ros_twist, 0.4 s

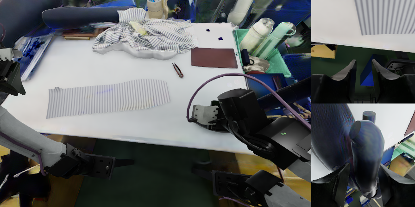R 246 -229 95, 59 0 -81, 81 0 59, 49. L 233 588 154, -1 -1 -100, 21 -98 1, 27. Camera 52 -1 548, 41 10 -91, 12 -99 -5

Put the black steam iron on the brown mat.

right_twist: {linear: {x: 0.009, y: -0.004, z: -0.002}, angular: {x: 0.00, y: 0.00, z: 0.05}}
right_gripper: {position: 0.048}
left_twist: {linear: {x: 0.000, y: 0.000, z: 0.000}, angular: {x: 0.00, y: 0.00, z: 0.00}}
left_gripper: {position: 0.028}
